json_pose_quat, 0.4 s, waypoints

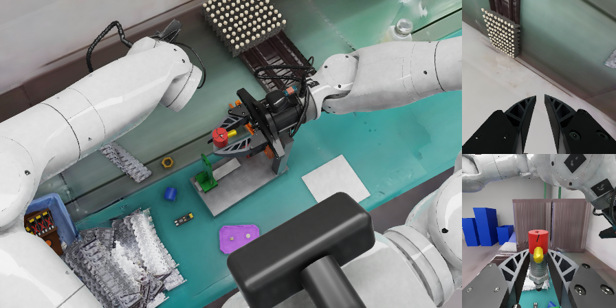R 320 -45 301, 0 100 1, 100 0 0, 24. L 572 -26 281, 67 -13 -73, -33 83 -45, 24. Camera 37 84 1071, 31 -17 -93, -48 -88 0
{"right": {"position": [0.320, -0.045, 0.301], "rotation": [0.505, -0.497, -0.497, -0.501], "gripper": 0.024}, "left": {"position": [0.572, -0.026, 0.281], "rotation": [0.330, -0.244, 0.898, -0.159], "gripper": 0.024}}

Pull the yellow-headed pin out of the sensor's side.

{"right": {"position": [0.320, -0.045, 0.303], "rotation": [0.505, -0.496, -0.497, -0.502], "gripper": 0.000}, "left": {"position": [0.601, -0.060, 0.359], "rotation": [0.399, 0.042, 0.889, -0.221]}}
